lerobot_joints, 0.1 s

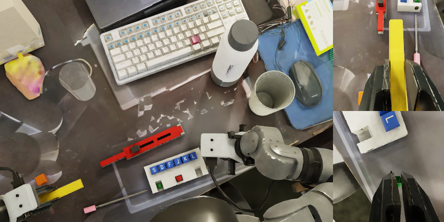R joints -19 -54 32 -51 10 82 44, 161 -123 46, 9 32 -94, 94 -34 -3, 6. L joints 3 78 -5 23 -41 -27 -86, 183 249 103, 7 -79 -61, -100 -10 2, 18. Camera 108 26 984, 19 -6 -98, -30 -95 0
{"right_j1.pos": -19.2, "right_j2.pos": -53.7, "right_j3.pos": 31.9, "right_j4.pos": -51.1, "right_j5.pos": 10.3, "right_j6.pos": 81.5, "right_j7.pos": 44.1, "right_grip.pos": 8, "left_j1.pos": 2.6, "left_j2.pos": 78.4, "left_j3.pos": -5.1, "left_j4.pos": 22.5, "left_j5.pos": -41.1, "left_j6.pos": -27.1, "left_j7.pos": -85.7, "left_grip.pos": 22}

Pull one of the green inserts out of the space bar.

{"right_j1.pos": -18.8, "right_j2.pos": -53.3, "right_j3.pos": 33.0, "right_j4.pos": -48.9, "right_j5.pos": 9.3, "right_j6.pos": 79.1, "right_j7.pos": 42.9, "right_grip.pos": 0, "left_j1.pos": 2.6, "left_j2.pos": 78.4, "left_j3.pos": -5.1, "left_j4.pos": 22.5, "left_j5.pos": -41.1, "left_j6.pos": -27.1, "left_j7.pos": -85.7, "left_grip.pos": 4}
